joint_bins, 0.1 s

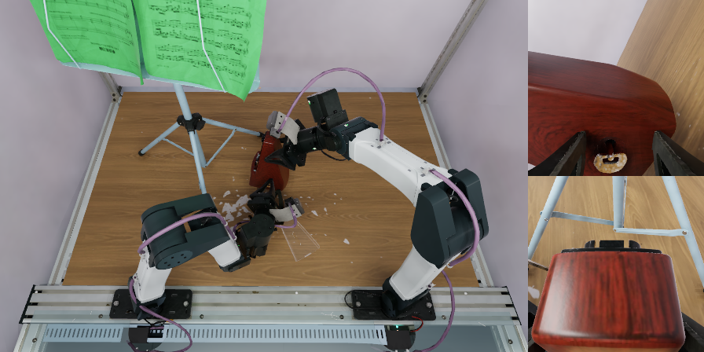R joints 28 100 78 -26 -39 -35, 350 1 193, 17 80 -58, 98 -20 0, 60. L joints -64 117 33 75 -48 55, 293 -6 87, 96 -26 -11, -22 -44 -87, 44. Camera -110 18 847, 50 0 -86, 1 -100 0

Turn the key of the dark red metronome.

128 128 128 128 128 128 141 125 125 126 127 125 127 127
